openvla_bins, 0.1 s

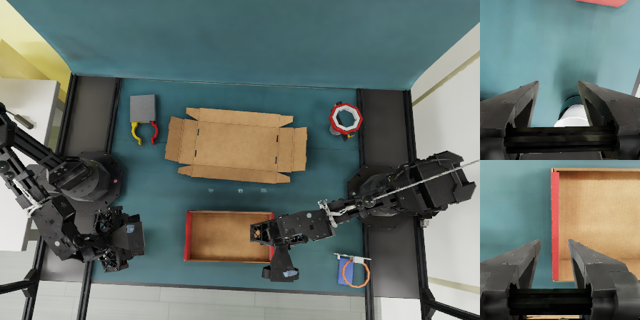R 101 222 901, -2 34 94, -100 -2 -1, 29. L -286 197 831, 28 9 95, 16 98 -14, 42. Camera 1026, 0 -24 -97

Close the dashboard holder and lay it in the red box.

128 128 128 128 128 128 117 135 120 130 125 125 116 168
